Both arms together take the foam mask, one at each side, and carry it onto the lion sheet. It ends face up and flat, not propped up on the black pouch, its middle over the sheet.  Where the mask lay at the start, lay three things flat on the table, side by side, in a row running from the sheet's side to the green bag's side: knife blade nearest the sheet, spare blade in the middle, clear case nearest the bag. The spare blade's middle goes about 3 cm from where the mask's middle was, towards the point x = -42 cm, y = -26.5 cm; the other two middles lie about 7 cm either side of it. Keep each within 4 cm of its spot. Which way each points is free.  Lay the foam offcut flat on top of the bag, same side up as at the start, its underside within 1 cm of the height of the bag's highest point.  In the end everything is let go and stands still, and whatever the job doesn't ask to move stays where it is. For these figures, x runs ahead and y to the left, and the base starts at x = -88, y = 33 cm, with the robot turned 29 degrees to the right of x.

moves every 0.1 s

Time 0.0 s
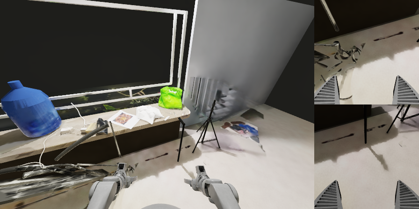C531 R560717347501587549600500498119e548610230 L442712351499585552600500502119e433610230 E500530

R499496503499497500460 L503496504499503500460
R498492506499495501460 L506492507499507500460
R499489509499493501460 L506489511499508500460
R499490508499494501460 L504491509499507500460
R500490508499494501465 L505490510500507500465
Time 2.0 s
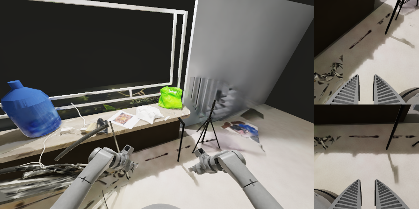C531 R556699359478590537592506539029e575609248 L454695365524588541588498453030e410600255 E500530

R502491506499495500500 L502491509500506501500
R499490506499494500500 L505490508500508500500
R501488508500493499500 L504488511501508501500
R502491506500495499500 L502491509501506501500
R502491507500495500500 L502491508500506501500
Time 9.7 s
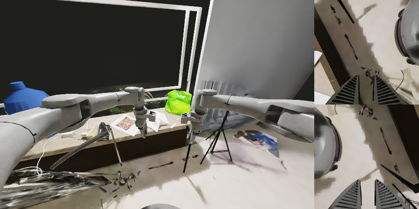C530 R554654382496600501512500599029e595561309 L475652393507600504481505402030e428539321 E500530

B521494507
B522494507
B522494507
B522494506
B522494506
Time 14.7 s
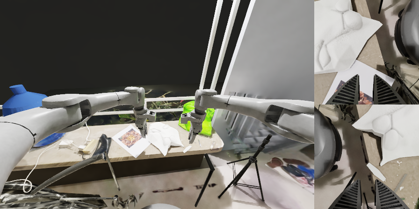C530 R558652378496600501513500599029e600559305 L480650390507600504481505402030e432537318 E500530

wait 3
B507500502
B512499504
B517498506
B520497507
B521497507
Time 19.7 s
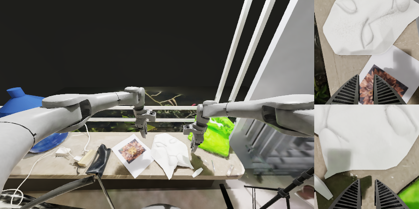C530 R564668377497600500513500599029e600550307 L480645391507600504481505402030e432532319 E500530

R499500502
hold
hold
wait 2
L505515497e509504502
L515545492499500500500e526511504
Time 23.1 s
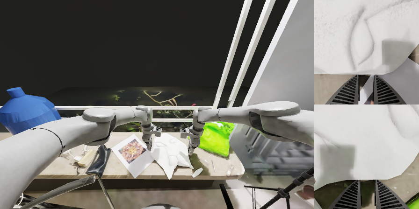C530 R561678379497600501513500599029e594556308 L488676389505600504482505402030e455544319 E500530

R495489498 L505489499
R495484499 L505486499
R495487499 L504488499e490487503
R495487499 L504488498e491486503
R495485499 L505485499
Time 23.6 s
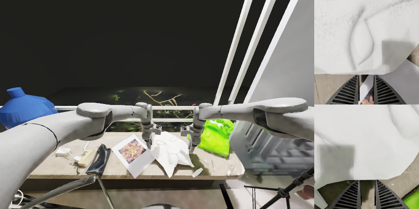C530 R561672379498600501513499599029e596553308 L488670388505600503482504402030e451540320 E500530

R495483499 L505483500
R494487498 L504488499
R494493498 L504494498
R495497498 L504498498
R495498497 L505499498
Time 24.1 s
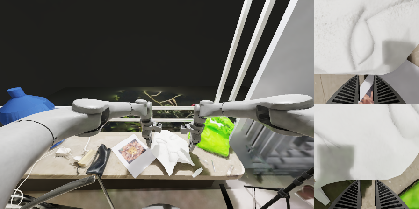C530 R561669379497600501513499599029e597551308 L488667389505600504482505402030e449538321 E500530

R495498497 L505499498
R495498498 L505500497
R495499498 L505500497
R495498498 L505499498
R495498498 L505499498
R495498498 L505499498
R495499498 L505500498
R495499498 L505500498
R495499498 L505500498
R495499498 L505500498
R489499498 L499500497e490498500
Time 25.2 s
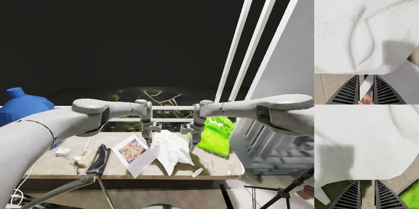C530 R561668379497600501513499599029e597551309 L488667389505600504482505402030e449538321 E500530

R483499497 L493500496e485496500
R480498497 L489500497
R479499498 L488499498
R479500498 L489499498
R479500497 L489499498
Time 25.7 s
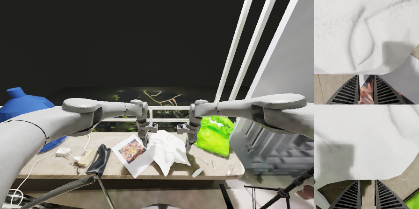C530 R554668378498600501513500599029e593551310 L481667388505600503482504402030e442537320 E500530

R479500497 L489499498
R482500497 L491499498
R481500497 L491499498
R480500497 L490499498
R479501497 L488499498
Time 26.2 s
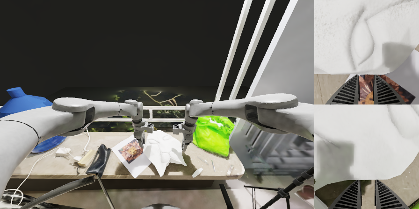C530 R547668378498600501513500599029e590552312 L474667387505600503483504402030e437536320 E500530

R479501497 L489499499e489492499
R479500497 L489499499e490492499
R480500497 L490497500
R480500497 L490498499
R482500497 L492499498
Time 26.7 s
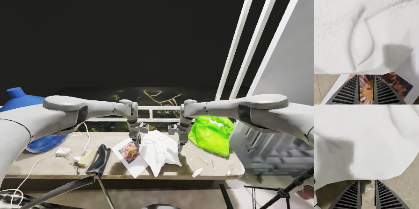C530 R540668377498600501513499599029e585553313 L467667387505600503482504402030e432534319 E500530

R482500497 L491499498
R481501497 L490499498
R479501497 L489499499
R479500497 L489499499
R479500497 L489499498
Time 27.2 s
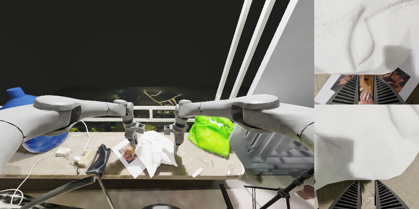C530 R533668377498600501513499599029e580554314 L460667386505600503483504402030e427533318 E500530

R479500497 L489499498
R479500496 L489499498
R482500497 L491499499
R482500497 L491499499
R480500497 L490499498
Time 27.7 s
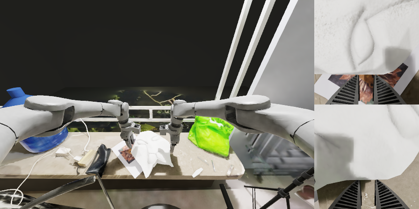C530 R526668376498600501513499599029e575555315 L453666386505600503483504402030e423533316 E500530

R479500496 L488499498
R479500496 L489499498
R479500496 L489499498
R479500496 L489499498
R479501496 L489500498
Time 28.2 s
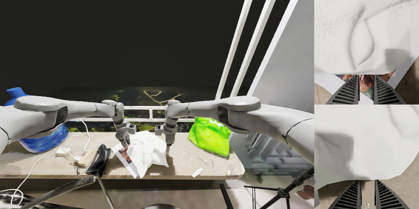C530 R518668376498600501513499599029e569556315 L445666385505600503483504402030e419532315 E500530

R482501496 L491500498
R481500496 L491499498
R480500496 L489499498
R479500495 L488499498
R479500495 L488500497
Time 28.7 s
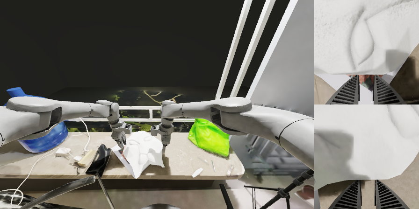C530 R512668375498600501513499599029e562557315 L439666385505600504482505402030e417532313 E500530

R479500495 L488500497
R478499495 L488499497e495494498
R479499495 L489499497e496494498
R482500496 L493497501
R485504496 L495502500
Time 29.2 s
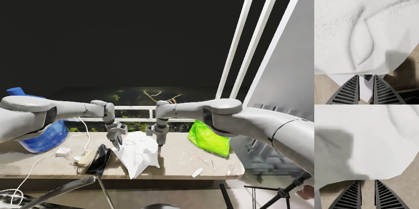C530 R505668375498600501513499599029e555557314 L431666384505600503482504402030e415531312 E500530

R487506496 L496505499
R487507496 L497507498
R488507496 L497507498
R490506496 L499506498
R493506497 L502506498
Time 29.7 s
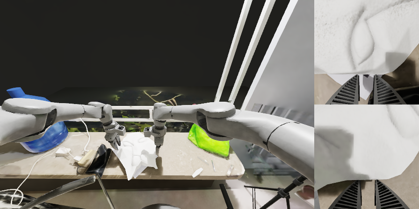C530 R501670374497600501514499599029e551559312 L428669384505600503483504402030e415533312 E500530

R494507497 L504507499
R495507497 L505507499
R496507497 L505506499
R496506497 L505505499
R496506497 L505505499
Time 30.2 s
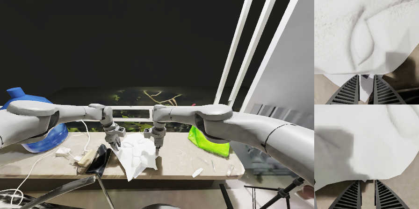C530 R501673374497600501514499599029e549561311 L428672384505600503483504402030e416535313 E500530

R496505497 L506504499
R496505497 L506504499
R496504498 L505503500
R496504497 L506502500
R496504497 L506502500
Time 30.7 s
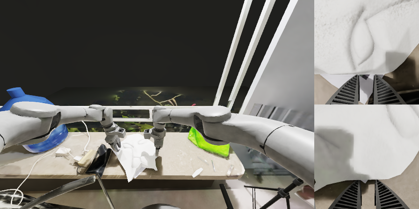C530 R501675374497600501514500599029e548562311 L428673383505600503482504402030e417536313 E500530

R496504498 L506502500
R496504498 L506502500
R496504498 L506502500
R497504498 L506503500
R497504497 L506503500
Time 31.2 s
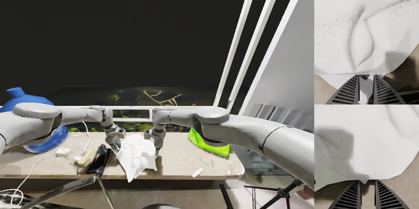C530 R501676374497600501514500599029e547563310 L428675383505600503482504402030e418537313 E500530

R496503497 L506502500
R497503498 L506502501
R497504498 L506502501
R497504498 L506502500
R496503498 L506501500
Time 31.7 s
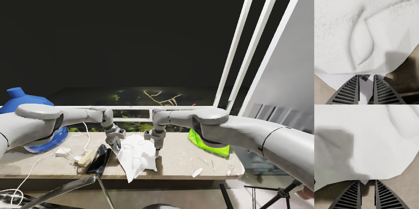C530 R501677374497600501514500599029e547563309 L428676383505600503482504402030e418538314 E500530

R496503498 L506501500
R496502498 L506500500
R497501497 L506500500
R497501497 L506500500
R497501498 L506499500
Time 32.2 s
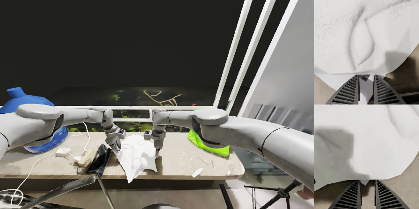C530 R501677374497600501513500599029e546564309 L428676383505600503482504402030e418538314 E500530

R497501498 L507499500
R497501498 L507499500
R497501498 L506499500
R497501498 L506499501
R496501498 L506499501
R496501498 L506499500
R496501497 L506500500
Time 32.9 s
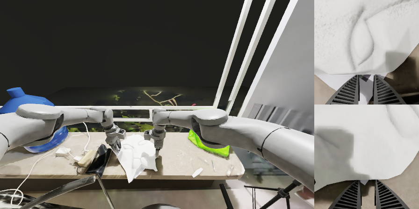C530 R501677374497600501514499599029e546564309 L428676384505600503482504402030e419538314 E500530

R496501497 L506500500
R496501497 L506500500
R497501498 L506499500
R500501498 L502499500
R504501497 L499499501
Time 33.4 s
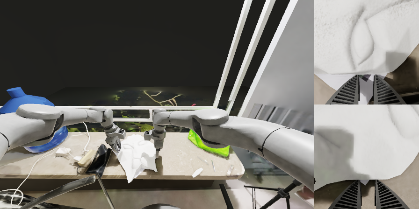C530 R501678374497600501512500599030e548564310 L428676384505600503482504402030e418538314 E500530

R508500497 L495500502
R512498499 L491500501
R512493502 L492495500e493496497
R509488502 L494489500
R506484503 L493487499
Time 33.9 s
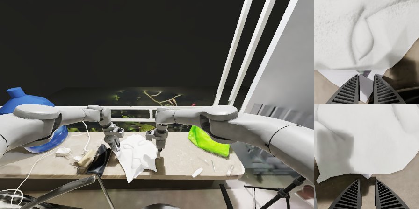C530 R504675372496600500512501599030e555562312 L426673384507600503481504402030e417537313 E500530

R505483504 L494485501
R504483504 L495484501
R503484503 L494484500
R503484502 L494485500
R503483501 L494485501
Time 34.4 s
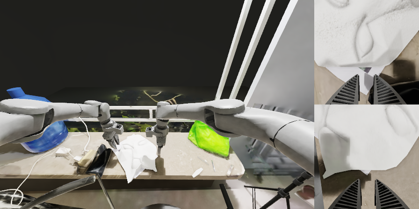C530 R504668372496600500512500599030e558558314 L426666384507600503481504402030e413533312 E500530

R503489502 L494491500
R503495502 L494497500
R503498501 L495500499
R503499501 L495500499
R502499501 L495500499
R502499501 L495501499
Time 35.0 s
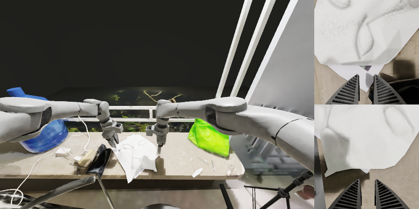C530 R505666373496600500512500599030e559556315 L425664385507600503482505402030e412531311 E500530

R502499501 L497500499
L498500500
hold
hold
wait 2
R506501502500501500500e506500501
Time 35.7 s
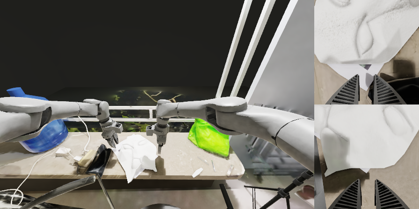C530 R505666373496600500513500599030e561556315 L425664385506600503482504402030e412531311 E500530

R524504506501505500500e517498502
R546507510501510500500e533495502
R571510512501515498500e544492501
R587510510501518498500e553490497
R596509503500521498500e559488492
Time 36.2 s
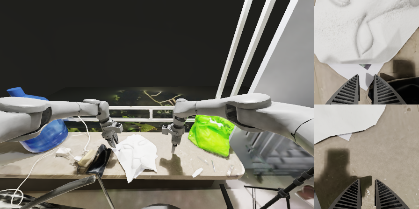C530 R535670376498600502535499593030e579553314 L425664385506600503482504402030e413531311 E500530

R600508494500523498500e561487486
R596506486500523498500e559487481
R586505477499522498500e553488477
R572503474498520499500e543489477
R553502476498515499500e533492480
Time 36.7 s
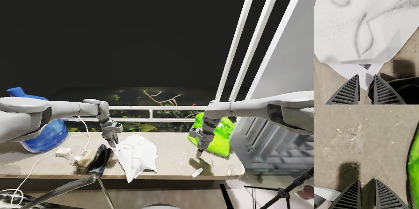C530 R576673366501600500567500574030e604547305 L425664385506600503482504402030e413531311 E500530

R531501485499509500500e520495487
R513501492500504500500e509498494
R503501499
hold
R498501500
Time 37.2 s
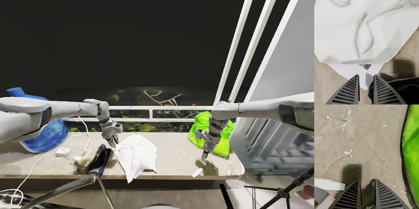C530 R582673363501600499572500570030e608546302 L425664385506600503482504402030e413531311 E500530

R498501500
R498501500
hold
hold
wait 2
R501506500e498503501
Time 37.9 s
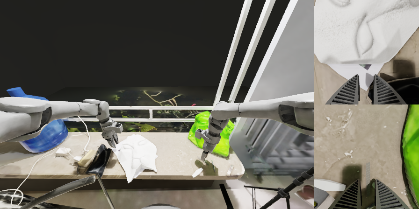C530 R582673364501600500572500570030e608546302 L425664385506600503482504402030e413531311 E500530

R502516500e495508501
R502520499499499500500e495511501
R501512497e497507500
R500505497
R500502499
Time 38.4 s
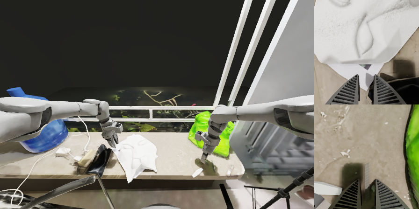C530 R582678363501600499571500570030e607549303 L425664385506600503482504402030e413531311 E500530

hold
hold
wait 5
R500501500500500500488
R500502500500500500488
R500502500500500500495
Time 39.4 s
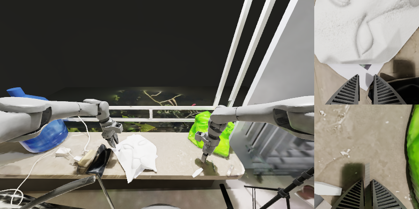C530 R582679363501600499571500570016e606549303 L425664385506600503482504402030e413531311 E500530

R499502500
R500503500
R500503500
R500503500
R500503500
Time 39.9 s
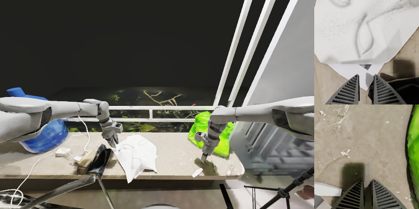C530 R582679363501600499571500570016e606550303 L425664385506600503482504402030e412531311 E500530

R500503500
R501503500
R501503500
R501503499
R501503499
R501503500
R500503500
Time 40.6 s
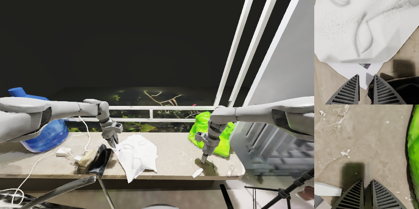C530 R583679363501600499571500570016e606550303 L424664385506600503482504402030e412531311 E500530

R499503501
R498503502
R497503504 B501502494
R496503506 B500502493
R495503507 B499503492
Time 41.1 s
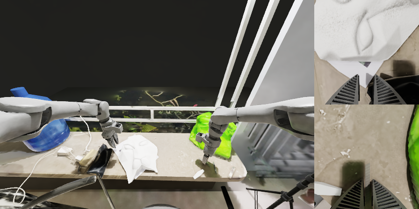C530 R583679362501600498571501570016e607549302 L425664385506600503482505402030e413531311 E500530

R495503509 B498503490
R495503508 B496503489
R500500500500500500500 B500500500
R500500500500500500500 B500500500
R505500503
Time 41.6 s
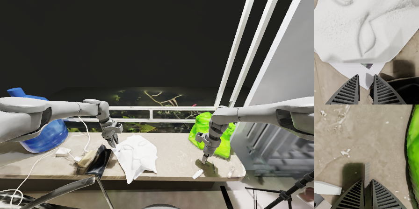C530 R583679362501600499571500570016e608549302 L425664385506600503482504402030e412531311 E500530

R502500504 B503499507
B503499505
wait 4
R500502499
R500502499
R499503498
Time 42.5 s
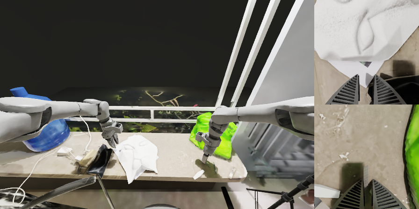C530 R583684362501600499571500570016e608554302 L425669385506600503482504402030e413536311 E500530

R499503498
R498503497
R498503498
R499503498
R500503499
R500503499
R500502499
R500502499
R500503499
R500503499
R500502499
R500502499
R500503499
R500503499
R500502499
R500502499
R500503499
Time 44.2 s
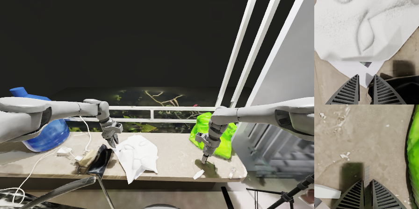C530 R583684362501600499571500570016e607554302 L425669385506600503482504402030e413536311 E500530

R500503499500500500491
R500502498500500500491
R500502498
R500501498 B505498500
hold
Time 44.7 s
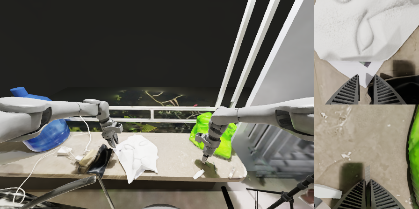C530 R582680362501600499571500570008e608549302 L425664385506600503482504402030e413531311 E500530

hold
R501496500
R501491500
R502487501
R503486502
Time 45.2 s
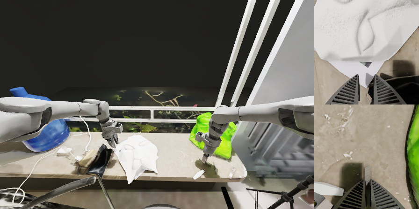C530 R582682361501600499571500570008e609553301 L425669385506600503482504402030e413536311 E500530

R502485502
R502485502
R502490503
R502495503
R501498502
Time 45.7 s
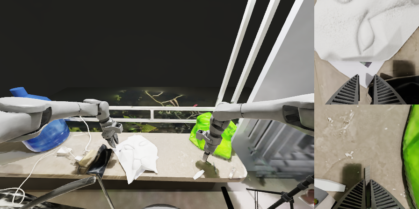C530 R582678361501600499571500570008e610551301 L425669385506600503482504402030e413536311 E500530

R501498501
R501498501
R501499501
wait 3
R499501503e498501502
R495502509500501499500e491503508
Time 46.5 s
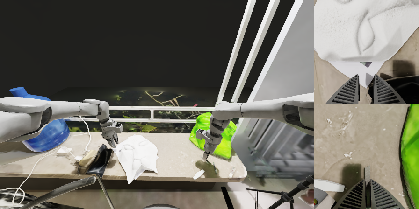C530 R582677363501600500572499570008e608551302 L425669385506600503482504402030e413536311 E500530

R489503516500502498500e480505515
R480506520500503497500e469509520
R471507524500503496500e459511523
R460508524500503496500e450514524
R448507522501504497500e443515521
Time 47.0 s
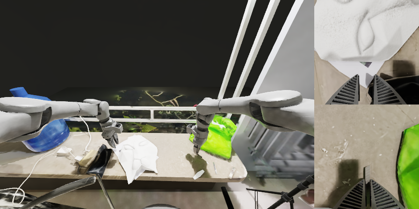C530 R569678375507600501576494564008e590554312 L425669385506600503482504402030e413536311 E500530

R438506517501504499500e438516516
R430505510500504500500e434516510
R425505502500504501500e432515504
R422503495500503502500e434514497
R426502486498503503500e439512492
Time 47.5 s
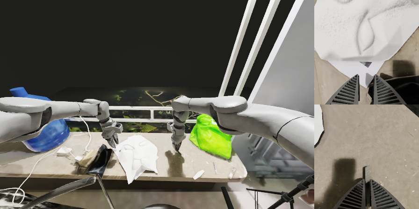C530 R534677380505600502582495557008e560561315 L425669385506600503482504402030e413536311 E500530

R434502480497503503500e445510489
R442500481499502503500e455507488
R455501481498502502500e469505489
R477505485e480504492
R490505492e492502497
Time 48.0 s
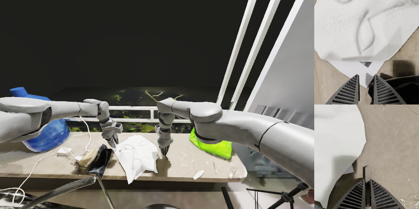C530 R513678371502600498584500554008e542564310 L425669385506600503482504402030e413536311 E500530

R494499503
R496497506
R498500504
R500501503
R500502502
